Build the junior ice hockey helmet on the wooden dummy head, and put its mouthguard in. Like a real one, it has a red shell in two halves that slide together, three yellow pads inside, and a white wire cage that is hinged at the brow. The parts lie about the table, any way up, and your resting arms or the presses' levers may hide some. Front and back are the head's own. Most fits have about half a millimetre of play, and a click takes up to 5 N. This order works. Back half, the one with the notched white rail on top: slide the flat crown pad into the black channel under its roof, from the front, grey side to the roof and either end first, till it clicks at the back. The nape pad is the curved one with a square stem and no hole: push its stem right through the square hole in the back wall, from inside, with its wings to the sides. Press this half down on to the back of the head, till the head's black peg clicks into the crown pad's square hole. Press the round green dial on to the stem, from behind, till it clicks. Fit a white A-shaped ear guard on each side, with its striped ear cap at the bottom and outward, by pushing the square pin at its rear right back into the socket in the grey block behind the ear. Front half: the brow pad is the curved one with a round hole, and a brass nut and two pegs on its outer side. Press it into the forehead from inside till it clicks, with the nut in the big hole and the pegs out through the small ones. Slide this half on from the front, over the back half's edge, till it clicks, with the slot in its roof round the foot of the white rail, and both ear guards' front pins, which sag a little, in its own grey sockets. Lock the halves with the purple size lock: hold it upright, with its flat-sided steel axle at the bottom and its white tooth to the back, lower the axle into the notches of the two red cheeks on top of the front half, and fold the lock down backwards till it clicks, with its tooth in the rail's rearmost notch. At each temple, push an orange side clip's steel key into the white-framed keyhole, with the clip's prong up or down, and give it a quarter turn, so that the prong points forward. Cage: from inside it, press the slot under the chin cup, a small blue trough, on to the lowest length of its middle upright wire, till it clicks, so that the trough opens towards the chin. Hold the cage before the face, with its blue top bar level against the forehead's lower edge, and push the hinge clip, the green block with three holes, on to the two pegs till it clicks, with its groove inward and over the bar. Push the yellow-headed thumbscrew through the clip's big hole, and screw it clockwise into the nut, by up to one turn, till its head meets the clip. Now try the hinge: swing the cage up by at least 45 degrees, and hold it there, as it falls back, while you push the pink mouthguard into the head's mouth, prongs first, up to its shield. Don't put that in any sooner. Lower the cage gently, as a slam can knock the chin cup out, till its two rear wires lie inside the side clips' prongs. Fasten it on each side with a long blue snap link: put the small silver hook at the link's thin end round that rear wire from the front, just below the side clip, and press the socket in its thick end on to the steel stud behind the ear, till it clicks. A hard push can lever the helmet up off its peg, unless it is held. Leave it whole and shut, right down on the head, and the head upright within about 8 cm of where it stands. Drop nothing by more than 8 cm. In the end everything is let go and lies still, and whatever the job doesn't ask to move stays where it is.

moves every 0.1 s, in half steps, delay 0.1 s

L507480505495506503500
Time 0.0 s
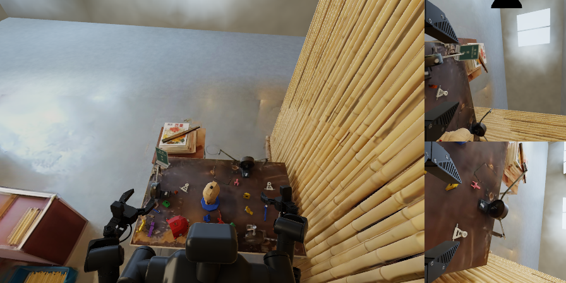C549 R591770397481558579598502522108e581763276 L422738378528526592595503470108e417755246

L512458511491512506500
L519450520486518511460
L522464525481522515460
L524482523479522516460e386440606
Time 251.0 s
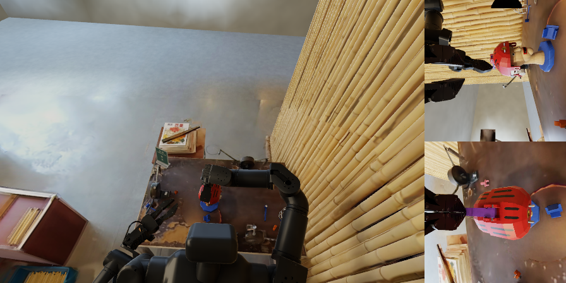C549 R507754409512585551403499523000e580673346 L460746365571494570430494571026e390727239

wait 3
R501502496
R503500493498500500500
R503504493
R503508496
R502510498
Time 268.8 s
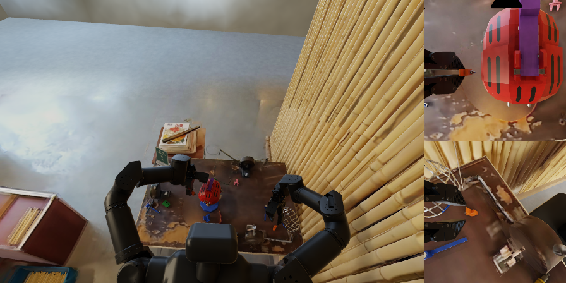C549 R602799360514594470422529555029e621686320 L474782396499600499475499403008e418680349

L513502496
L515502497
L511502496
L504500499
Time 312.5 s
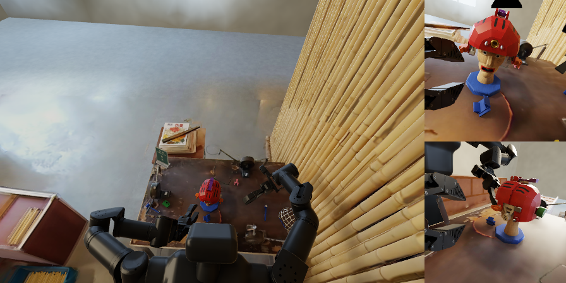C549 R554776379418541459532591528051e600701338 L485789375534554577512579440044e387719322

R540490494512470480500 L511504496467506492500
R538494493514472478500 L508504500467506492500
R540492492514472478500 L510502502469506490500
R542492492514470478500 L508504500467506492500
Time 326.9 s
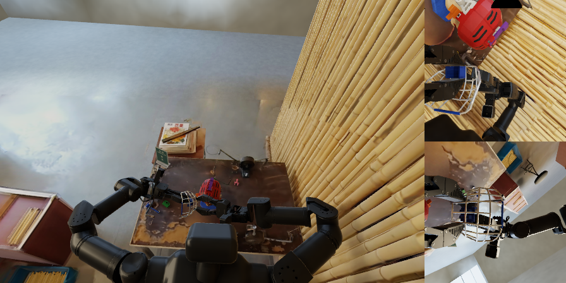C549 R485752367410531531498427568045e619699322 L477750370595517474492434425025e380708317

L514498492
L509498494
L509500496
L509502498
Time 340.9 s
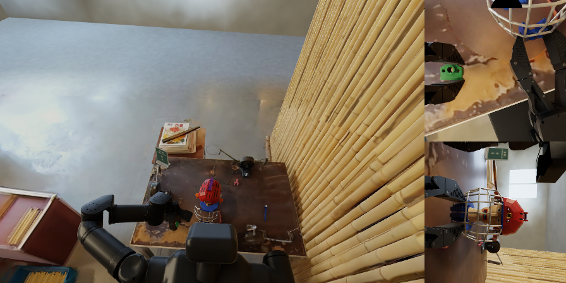C549 R496797358515510598599500484045e560766270 L455805355502600500461501408032e385706326

L487500461499498506490
L493500474
L496510487
L498518498
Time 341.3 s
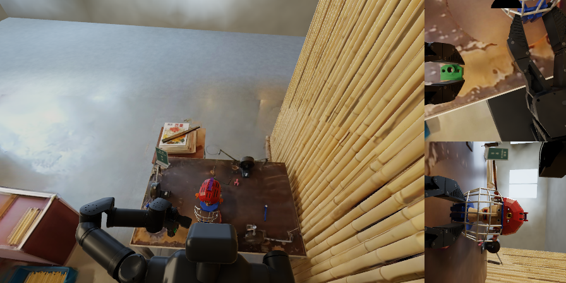C549 R496797358515510598599500484045e560766270 L453805347499600499462499408032e384706324

L498520502
L500516502
L500516502
L500512502
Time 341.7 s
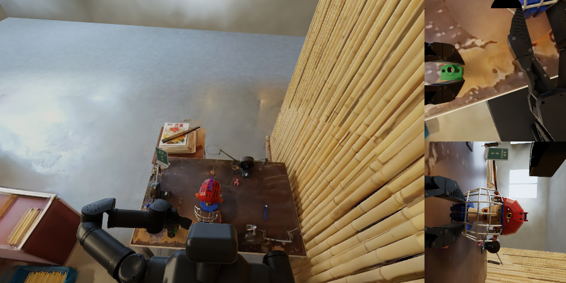C549 R496797358515510598599500484045e560766270 L453809347499600499462499407032e385708324

L500510502
L499512504
L500510502
L500504502
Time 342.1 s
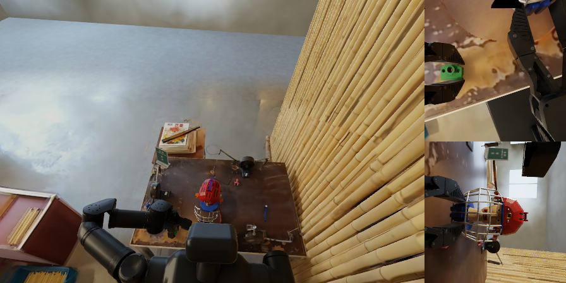C549 R496797358515510598599500484045e560766270 L453811347499600499462499407032e385709325

hold
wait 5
L500500502500500500514
L500502502500500500513
L500500500500500500512
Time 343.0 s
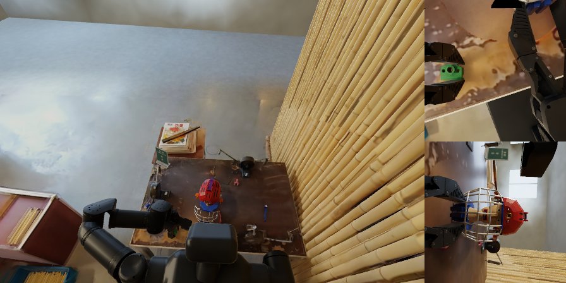C549 R496797358515510598599500484045e560766270 L453811347499600499462499407035e385709325

L500496498500500500505
L500476498
L500460500
L501444506502496492500
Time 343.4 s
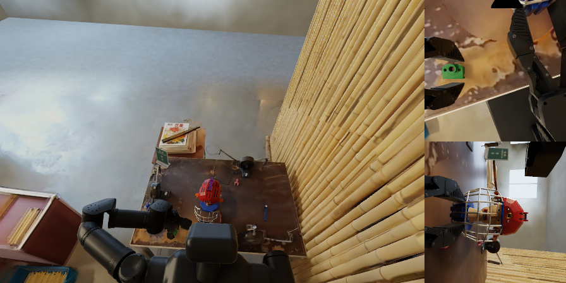C549 R496797358515510598599500484045e560766270 L453808347499600499462498408043e384708323

L499434506501492484500
L498428510498484477516
L502426513495478475516
L502438521494472476513
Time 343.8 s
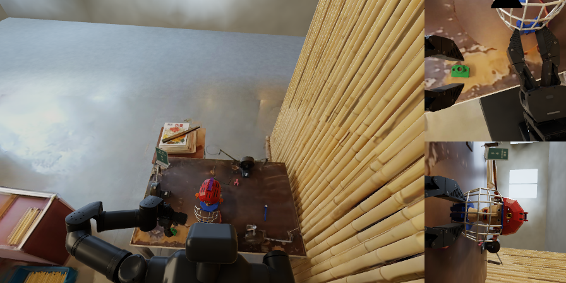C549 R496797358515510598599500484045e560766270 L453796347511599497470500405051e378703315

L502454521492470480505
L500476518488468488500
L500488518487466491500
L502502513487466495500
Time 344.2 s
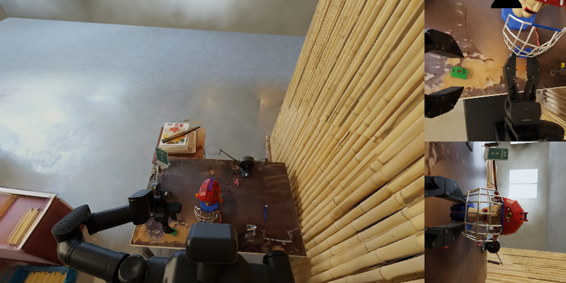C549 R496797358515510598599500484045e560766270 L454788350525597493491495401059e375701309

L500510510486466499500
L501516506485466505500
L501518504486466509500
L504516503488468512500
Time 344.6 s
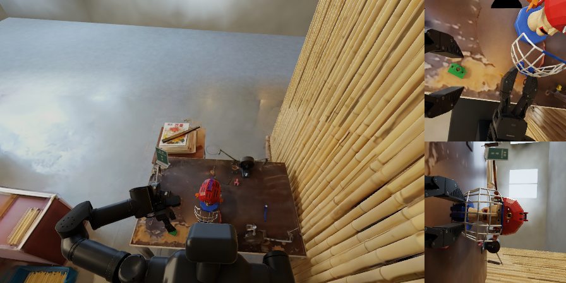C549 R496797358515510598599500484045e560766270 L454790351526596490517485403059e377701313

L503514505488468512500
L503510505487468514500
L503506505487468516500
L509496508486470518500e538494554
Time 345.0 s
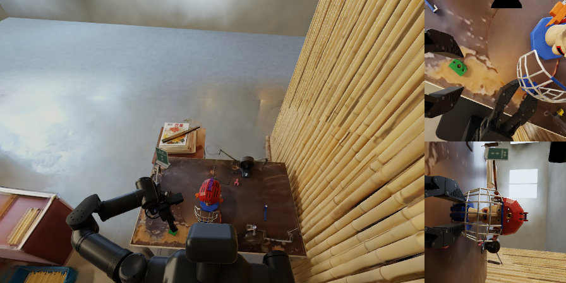C549 R496797358515510598599500484045e560766270 L455793351519597486540479411059e382704322

L510492510486470518500e542480557
L507486518486472522500
L507482516482474521500
L509480518482476521500
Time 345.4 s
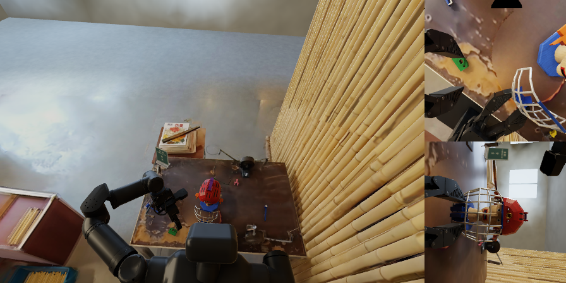C549 R496797358515510598599500484045e560766270 L458790351510597477560476424059e391701333

L506482520481476523500e565438555
L502490519479476524500e575436555
L494496521479478526500
L485512515480480529500
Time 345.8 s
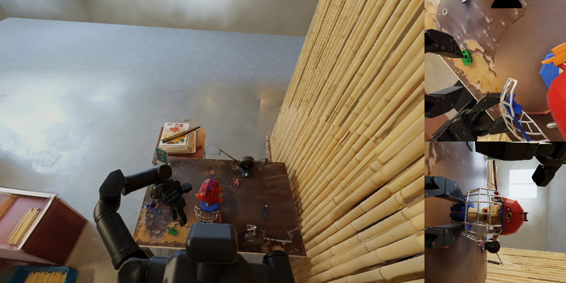C549 R496797358515510598599500484045e560766270 L461787353501593463575475439059e405692344

L482520511482480529500
L471538503486480530500
L465546499490482531500
L474534495494488521500e554488517
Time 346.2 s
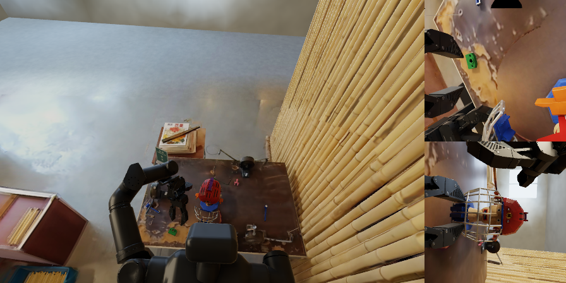C549 R496797358515510598599500484045e560766270 L458792354489587451587485453059e419689351

L481528494497494514500e541484510
L480524498502496513500
L481526492500494512500
L487520491498496510500
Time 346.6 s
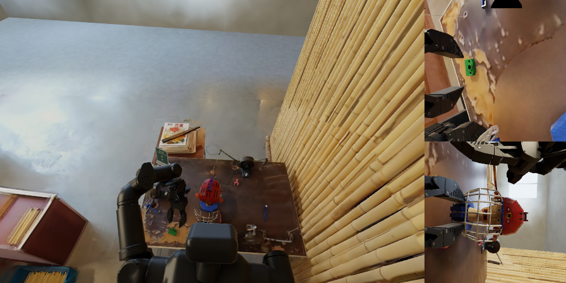C549 R496797358515510598599500484045e560766270 L455798353483584449590493458059e427687353

L491518494499496506500
L493514495501496504500e516494503
L493514495501496506500e518492503
L491510496501498506500
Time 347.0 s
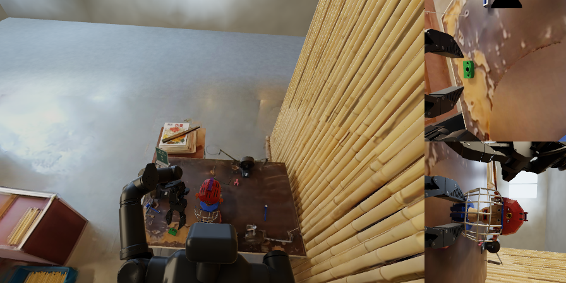C549 R496797358515510598599500484045e560766270 L453801352480584449592497460059e429688354

L491512496499498506500
L495510495
L498506498
hold
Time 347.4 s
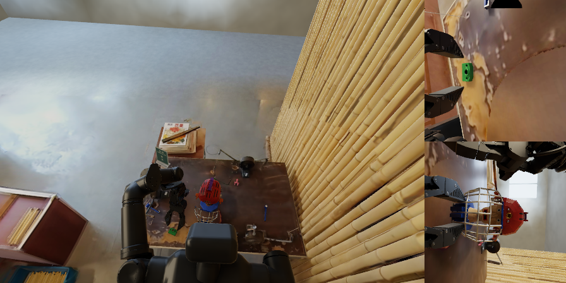C549 R496797358515510598599500484045e560766270 L451803352478583448592500461059e431688354

hold
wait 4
L497512493500496500500
L496522487498492500500
L494518487498494500500
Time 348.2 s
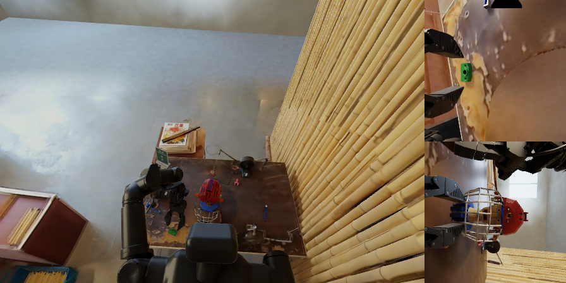C549 R496797358515510598599500484045e560766270 L451804351478583448593500462059e431689354

L496514491
L496514491
L498514489
L498512491
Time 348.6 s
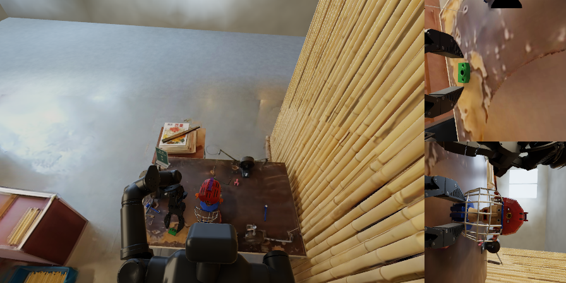C549 R496797358515510598599500484045e560766270 L450807349479582447593500464059e429691354

L499510494
L499510494
L500510492
L499508494
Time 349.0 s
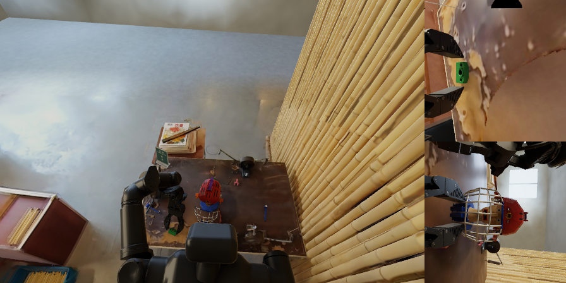C549 R496797358515510598599500484045e560766270 L450809348479582447593500464059e429692354

L499504496
hold
L500502500500500498460
L502502502500500498460
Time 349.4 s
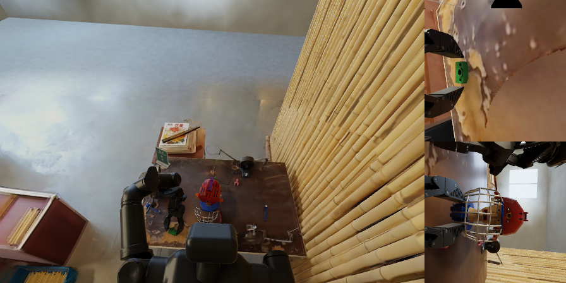C549 R496797358515510598599500484045e560766270 L449810347479582447593500464055e428692354

L502500500500500500460
L500500500500500500460
L500500500500500500460
L498500500500500500460
